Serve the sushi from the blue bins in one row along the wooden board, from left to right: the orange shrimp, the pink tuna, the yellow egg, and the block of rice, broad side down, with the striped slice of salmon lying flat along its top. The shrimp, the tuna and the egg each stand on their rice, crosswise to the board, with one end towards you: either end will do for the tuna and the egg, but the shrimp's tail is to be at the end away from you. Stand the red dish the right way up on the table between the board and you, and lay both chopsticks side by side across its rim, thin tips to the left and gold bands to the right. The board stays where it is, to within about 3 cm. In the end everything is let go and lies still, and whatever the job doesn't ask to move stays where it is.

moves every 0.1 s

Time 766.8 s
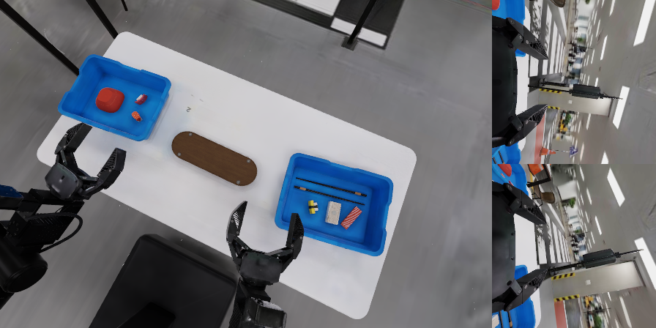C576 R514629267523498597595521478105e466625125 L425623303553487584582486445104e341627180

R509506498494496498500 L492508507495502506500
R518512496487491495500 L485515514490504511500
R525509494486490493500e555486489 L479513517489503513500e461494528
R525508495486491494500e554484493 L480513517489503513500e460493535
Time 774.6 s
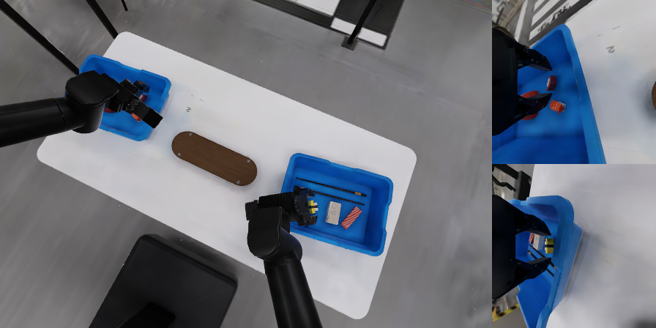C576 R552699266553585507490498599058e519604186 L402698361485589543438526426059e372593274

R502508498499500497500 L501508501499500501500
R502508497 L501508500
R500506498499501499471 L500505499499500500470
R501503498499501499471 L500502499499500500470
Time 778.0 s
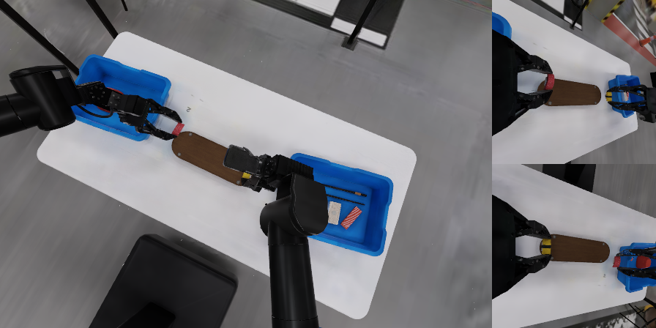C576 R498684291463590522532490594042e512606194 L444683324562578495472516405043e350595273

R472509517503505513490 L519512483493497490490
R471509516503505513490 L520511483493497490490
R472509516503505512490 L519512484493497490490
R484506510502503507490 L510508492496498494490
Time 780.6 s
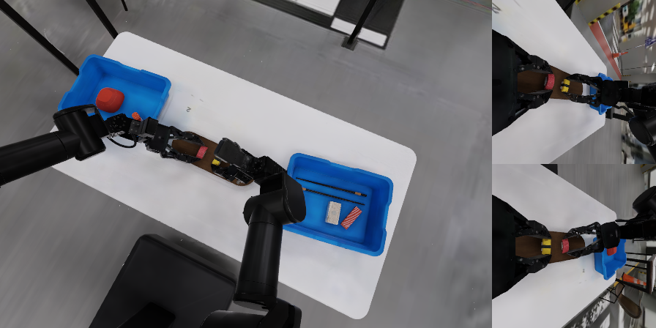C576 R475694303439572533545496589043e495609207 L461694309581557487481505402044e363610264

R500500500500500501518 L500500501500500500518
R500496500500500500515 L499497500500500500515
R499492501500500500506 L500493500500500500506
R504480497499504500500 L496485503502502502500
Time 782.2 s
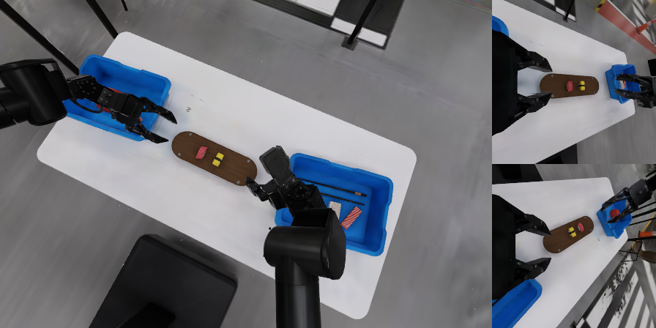C576 R509675287464581546582504557058e515611178 L439678322557581488459515410052e346591274

R531501485496511499500 L477497513504504508494
R531502484496511499496 L477498513504504507492
R532502485497511499500 L476499515505504507495e496497501
R532504485497511499500 L475500514505504508494
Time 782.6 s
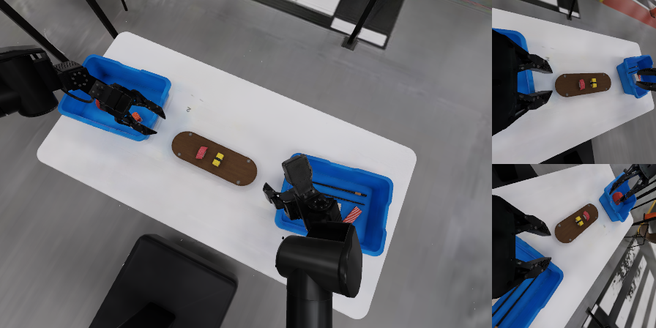C576 R520676282472584546590505544056e517611174 L430677326548587490452516414045e345588275

R532504485496512499500 L478499513504504507500
R531504484496512500500 L477500514505504507500
R532504485497511500500 L476501515505504507500
R533506484496512499500 L475502513504504508500
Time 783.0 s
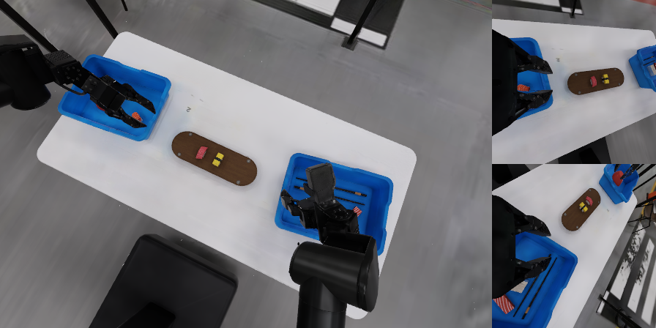C576 R535677275483587546596505526055e518610172 L421677332537593494444517419042e344586276

R533507484496512499500 L476502514505504508500
R532508484497512499500 L476503514505504507500
R533509483496512499500 L476504513504504507500
R531510483496512500500 L475507513504504508500
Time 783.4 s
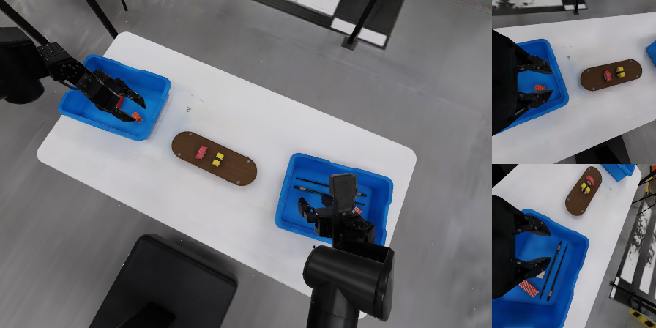C576 R548680268492590543599504509055e519610172 L411679338526596498437516424042e345584277

R532509486497512499500 L477508513505504508500
R531511486497512499500 L480512510505505508500
R530513486496511499500 L482514510504505507500
R518508492498507500500 L490510505502502504500
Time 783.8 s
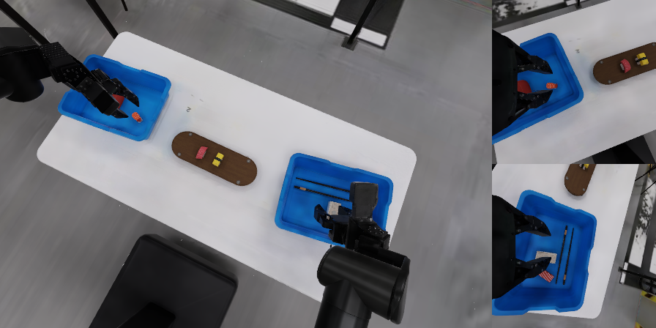C576 R560684263500592539600502494055e519609174 L404683342517599503431514429042e347584277

R513510495498506500500 L492510504502501504500
R514514494498507500500 L492512504503503505500
R514515493498507500500 L492513503503503505500
R510509496499504500500 L493509501501501503500
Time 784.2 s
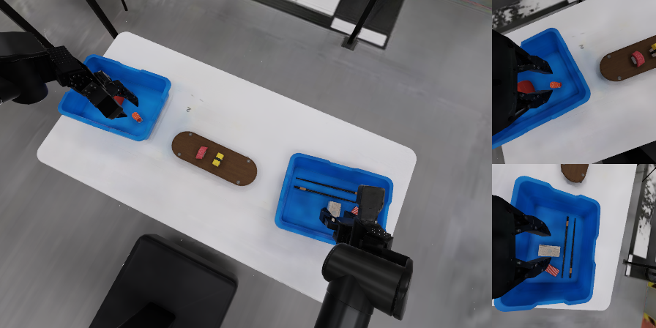C576 R565688260504593536599501485055e518610176 L401687344511599507428513432042e349585277

R505509499499504500500 L496509499500501502500
R504510500499504500500 L497509500501501503500
R502511499499503500500 L497509499501501503500
R504509499500503500500 L497508499501501502500
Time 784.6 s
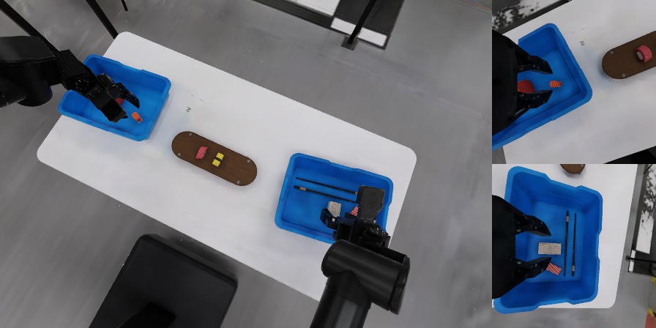C576 R567692260506594534598500481055e516610178 L401689344508599508426512433042e351586277

R502508500500503500500 L496508500
R502508499 L497507499501501502500
R502508500499502500500 L497507500
R503507499499503500500 L499506499500501502500
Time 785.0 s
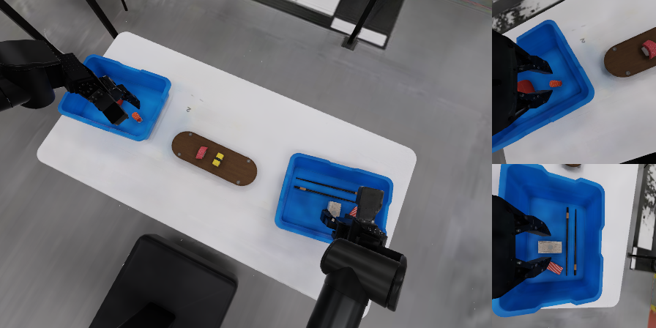C576 R568695259508594533597500477055e515610180 L400691344507599510425511435042e352587277

R500504501 L497504499
R500502500 L498502499
L498502499
L498502499
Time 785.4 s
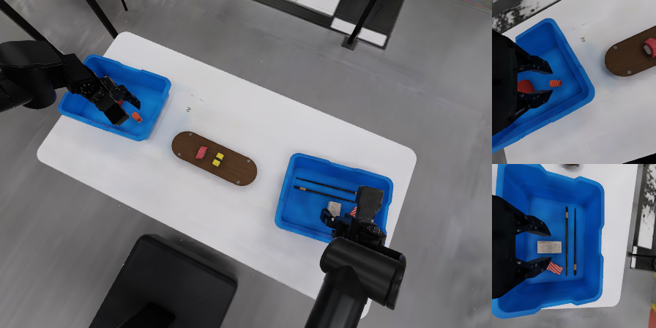C576 R568695259508594533597500477055e515611181 L400692344506599510425511435042e353587277

L498502499
L498501499
hold
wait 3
L500509499
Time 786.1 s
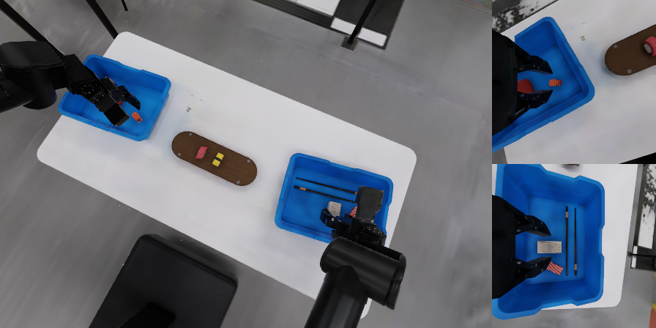C576 R568695259508594533597500476055e515611181 L400693344505599510425510435042e353588277

L501516499499499501500
L503515497
R501505502 L503510499499499501500
R502508503 L501508500
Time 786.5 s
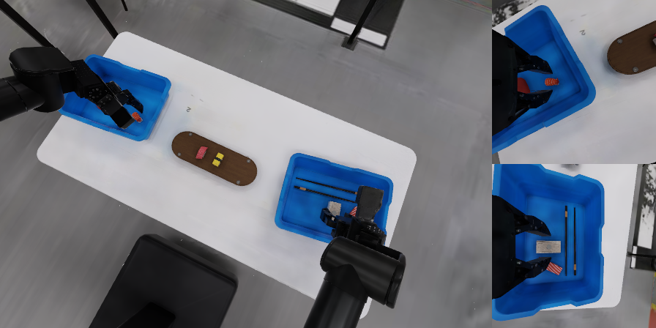C576 R568696260508594533597500476055e515610182 L400698344504600508425508434042e359591276

R501509502 L502506499
R501508502 L501505500500499500500
R501507502 L503505499
R501507502 L503506498499499500500
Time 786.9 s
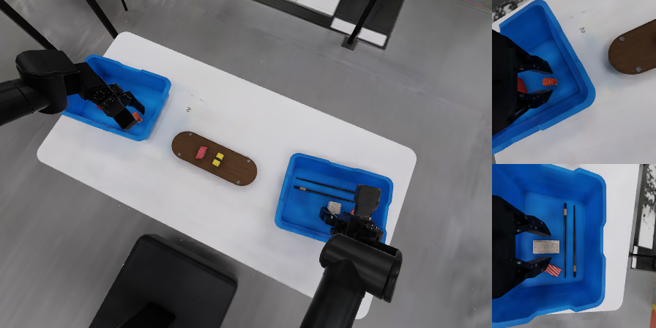C576 R569700261508594533597500476055e514610184 L400700343503600508426508433042e361592275

R502507501500501500500 L502506499
R501505500500501500467 L501503500500500500468
R500502500500501500467 L501502500500500500468
R500501500500500500476 L501501500500500500476
